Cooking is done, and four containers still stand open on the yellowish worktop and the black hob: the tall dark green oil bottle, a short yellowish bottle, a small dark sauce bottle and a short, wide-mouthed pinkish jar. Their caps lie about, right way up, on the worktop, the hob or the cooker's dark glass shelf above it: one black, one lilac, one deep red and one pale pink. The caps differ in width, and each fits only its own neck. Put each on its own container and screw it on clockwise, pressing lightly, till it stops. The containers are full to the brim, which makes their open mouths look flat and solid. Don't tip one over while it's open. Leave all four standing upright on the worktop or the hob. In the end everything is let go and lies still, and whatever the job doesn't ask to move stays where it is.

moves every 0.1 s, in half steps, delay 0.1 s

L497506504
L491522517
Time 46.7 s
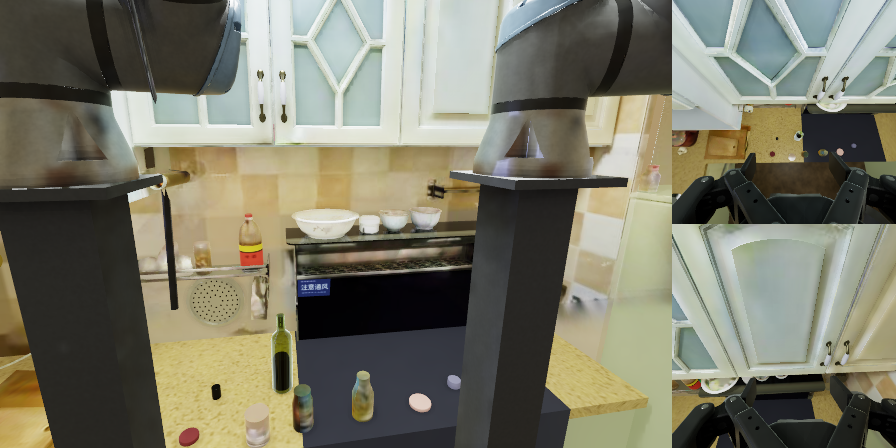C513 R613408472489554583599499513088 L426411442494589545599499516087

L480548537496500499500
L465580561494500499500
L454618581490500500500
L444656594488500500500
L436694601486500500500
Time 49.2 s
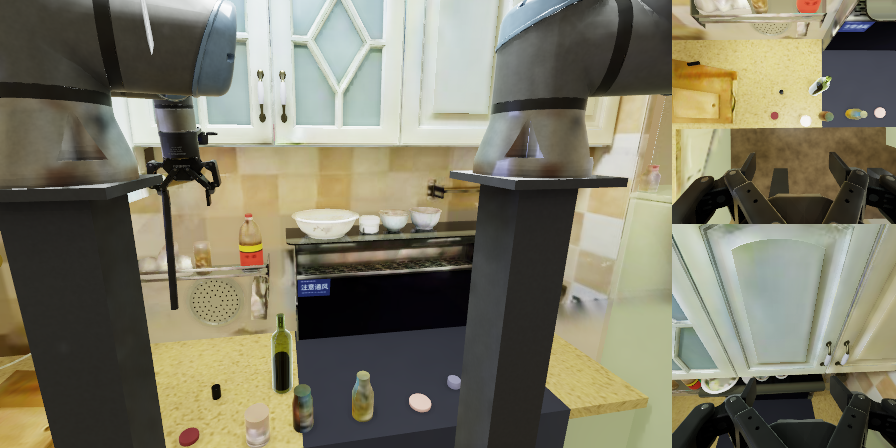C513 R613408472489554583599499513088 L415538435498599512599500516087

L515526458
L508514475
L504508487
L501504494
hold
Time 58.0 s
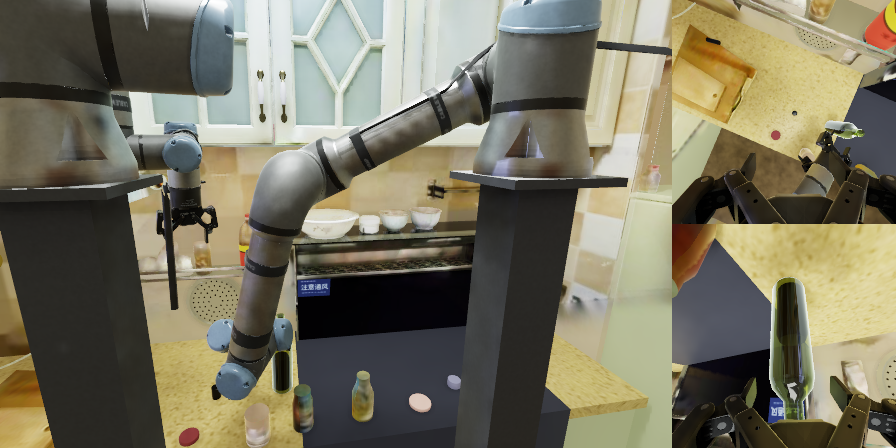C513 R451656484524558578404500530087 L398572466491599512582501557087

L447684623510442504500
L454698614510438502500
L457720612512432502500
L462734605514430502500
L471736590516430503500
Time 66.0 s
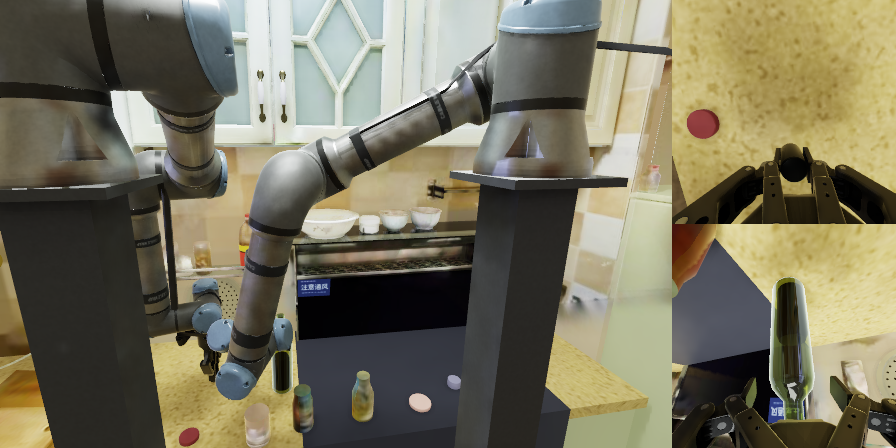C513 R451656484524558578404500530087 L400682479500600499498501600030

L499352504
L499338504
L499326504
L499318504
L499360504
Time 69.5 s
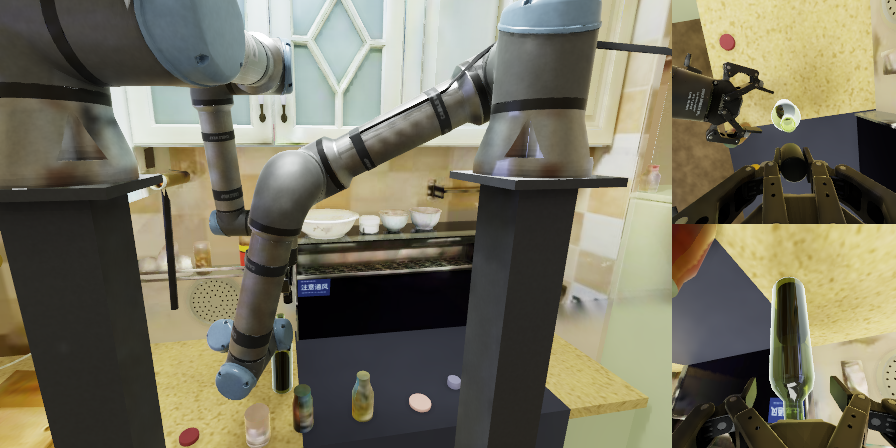C513 R451656484524558578404500530087 L461623495500600500498500600030

L510494502
L506496503
L504498503
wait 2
L482522501
L446564497
L426586492
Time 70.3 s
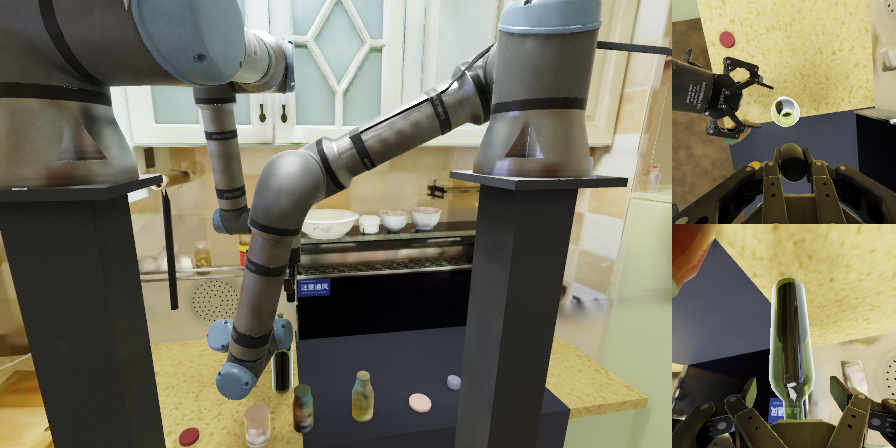C513 R451656484524558578404500530087 L462622495500600500498500600030

L433580489
L451558490
L471536493
L485520495
L494510497
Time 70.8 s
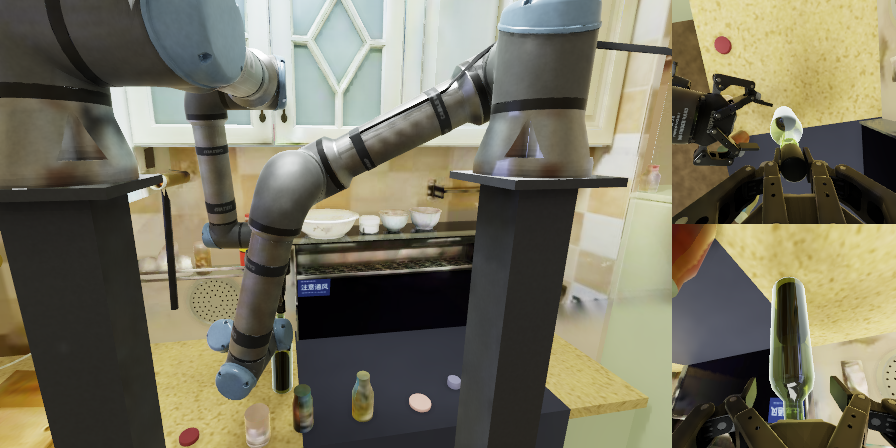C513 R451656484524558578404500530087 L454632494500600500498500600030

hold
hold
L504498499
L504498499
L504498499
hold
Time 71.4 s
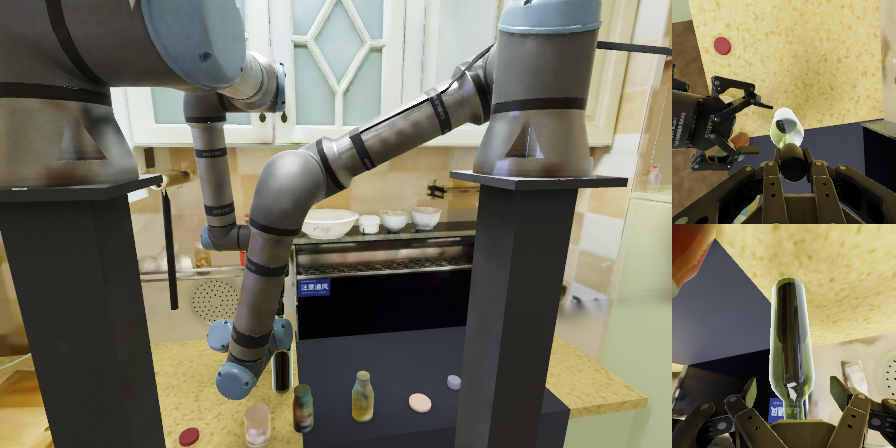C513 R451656484524558578404500530087 L453633494500600500498500600030

hold
hold
hold
L498496502
L497496504
L497498504
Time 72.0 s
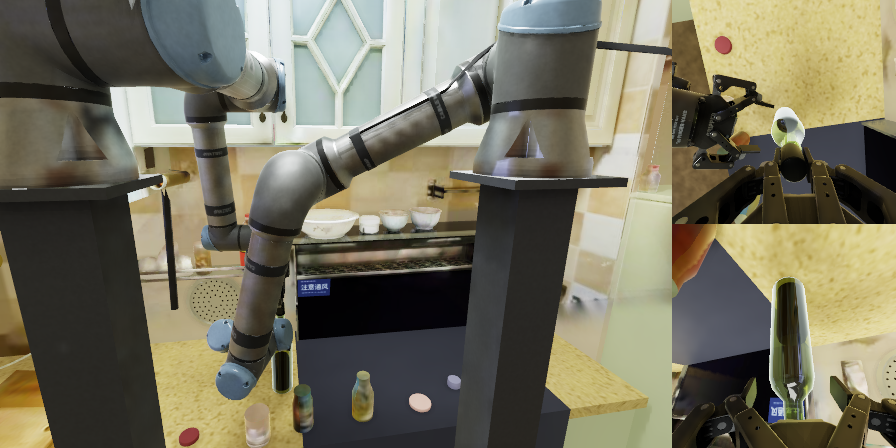C513 R451656484524558578404500530087 L454633493500600500498500600030

hold
L498502502
L498504502
L498506502
L498508502
L498510502
L498512500
L498512498
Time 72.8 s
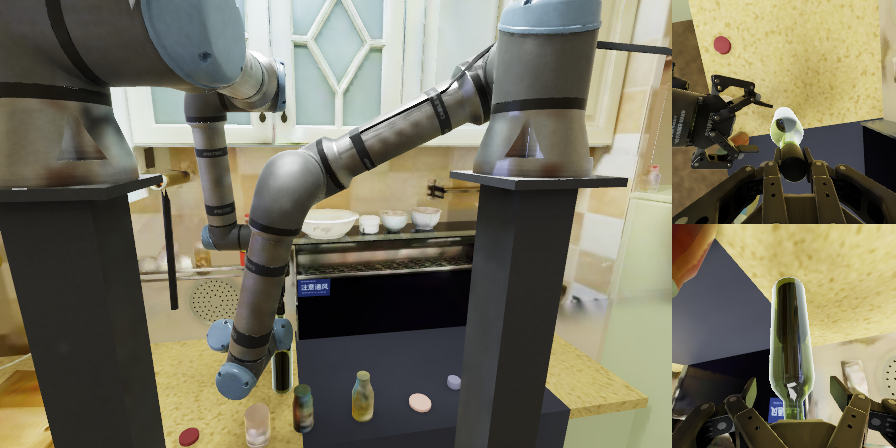C513 R451656484524558578404500530087 L454633494500600500498500600030

L498512498
L498512498
L498514498
L498514498
L498514498
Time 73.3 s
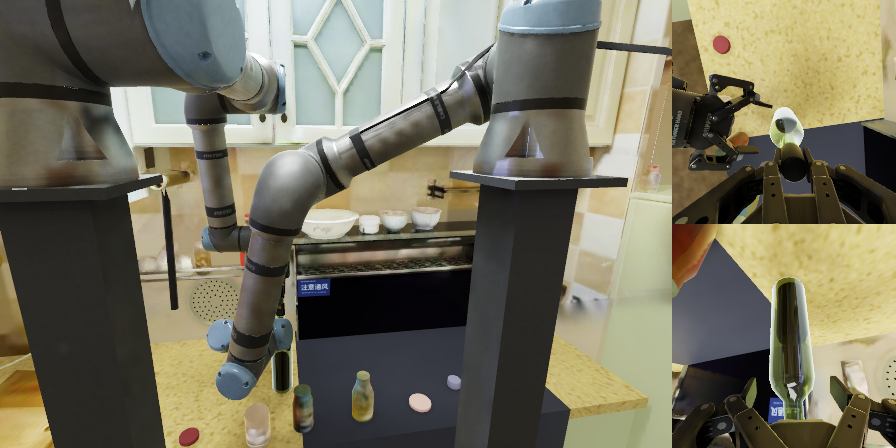C513 R451656484524558578404500530087 L454634494500600500498500600030

L498512498
L498512498
L498512498
L498512498
L498514500
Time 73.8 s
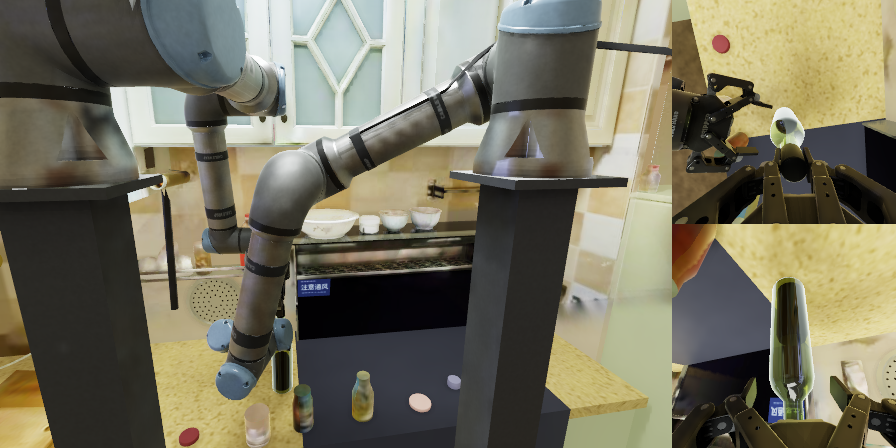C513 R451656484524558578404500530087 L454635494500600500498500600030

L498512500
L498514500
L498512498
L498514498
L498514498
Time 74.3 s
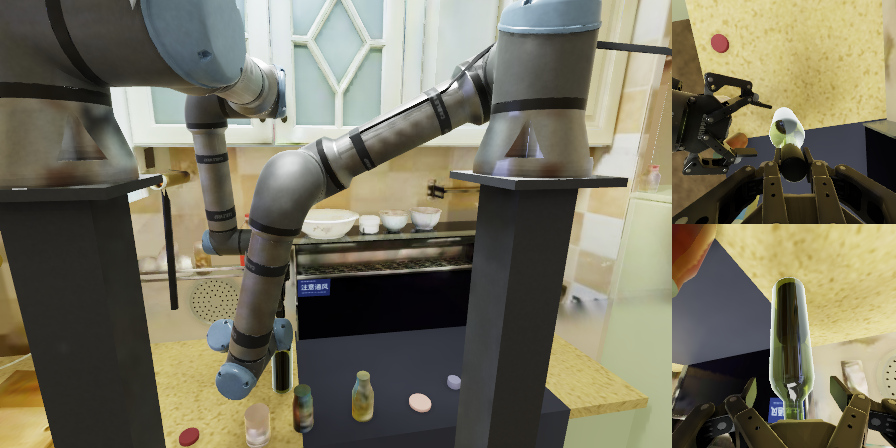C513 R451656484524558578404500530087 L454637494500600500498500600030

L498514498
L498512498
L498512498
L498512498
L498512498
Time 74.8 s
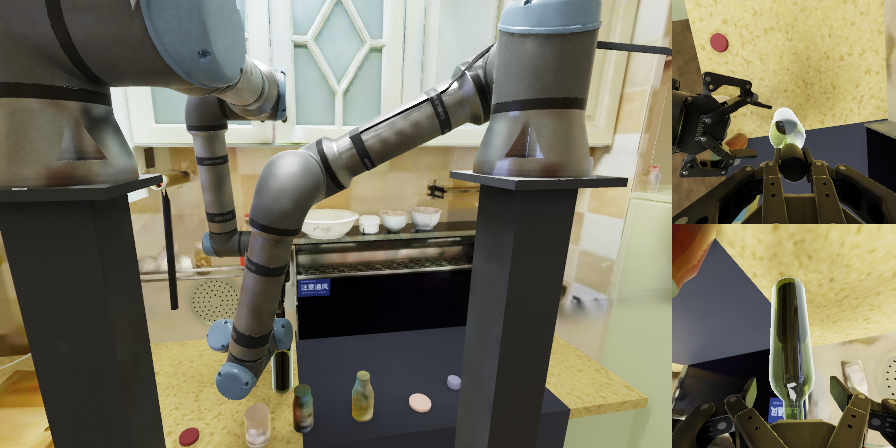C513 R451656484524558578404500530087 L454638494500600500498500600030

L498512498
L498514498
L498512500
L498512500
L498512500
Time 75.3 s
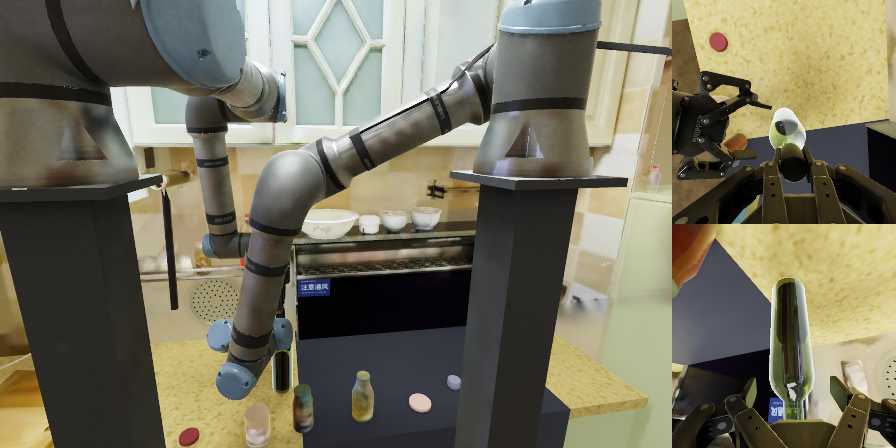C513 R451656484524558578404500530087 L454639494500600500498500600030

L498514498
L498514498
L498514498
L498512498
L498512498
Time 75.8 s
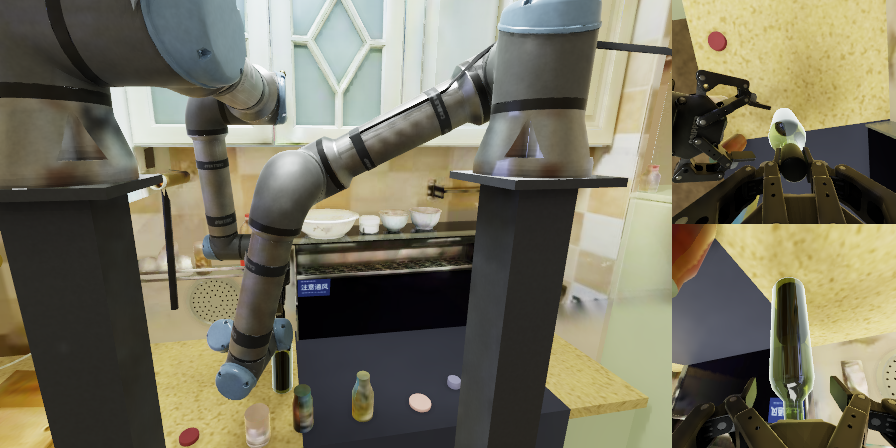C513 R451656484524558578404500530087 L454640494500600500498500600030

L498512498
L498512498
L498514498
L498514498
L498514498
